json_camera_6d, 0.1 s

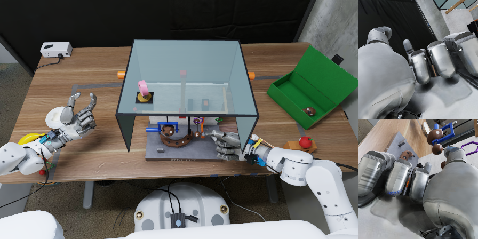R 90 51 764, -100 -7 -7, 8 -18 -98, 34, tips -64 -143 230, -62 -187 231, -28 -145 132, -7 -147 129, 13 -153 122. L -323 -85 780, 45 -71 -54, 79 3 61, 30, tips -67 148 218, -68 187 219, -33 152 123, -12 153 120, 8 160 113. Camera 868, 0 -51 -86
{"right": {"position": [0.090, 0.051, 0.764], "rotation": [-0.052, 0.982, -0.181, 0.083, -0.176, -0.981], "gripper": 0.034, "thumb": [-0.064, -0.143, 0.230], "index": [-0.062, -0.187, 0.231], "middle": [-0.028, -0.145, 0.132], "ring": [-0.007, -0.147, 0.129], "little": [0.013, -0.153, 0.122]}, "left": {"position": [-0.323, -0.085, 0.780], "rotation": [0.421, 0.704, -0.572, 0.790, 0.026, 0.613], "gripper": 0.030, "thumb": [-0.067, 0.148, 0.218], "index": [-0.068, 0.187, 0.219], "middle": [-0.033, 0.152, 0.123], "ring": [-0.012, 0.153, 0.120], "little": [0.008, 0.160, 0.113]}}

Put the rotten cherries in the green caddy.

{"right": {"position": [0.078, 0.050, 0.762], "rotation": [-0.050, 0.982, -0.180, 0.085, -0.175, -0.981], "gripper": 0.035, "thumb": [-0.064, -0.143, 0.230], "index": [-0.062, -0.187, 0.231], "middle": [-0.028, -0.145, 0.132], "ring": [-0.007, -0.147, 0.129], "little": [0.013, -0.153, 0.122]}, "left": {"position": [-0.323, -0.085, 0.780], "rotation": [0.421, 0.703, -0.573, 0.790, 0.027, 0.613], "gripper": 0.031, "thumb": [-0.067, 0.148, 0.218], "index": [-0.067, 0.186, 0.219], "middle": [-0.033, 0.152, 0.123], "ring": [-0.012, 0.153, 0.120], "little": [0.008, 0.160, 0.113]}}
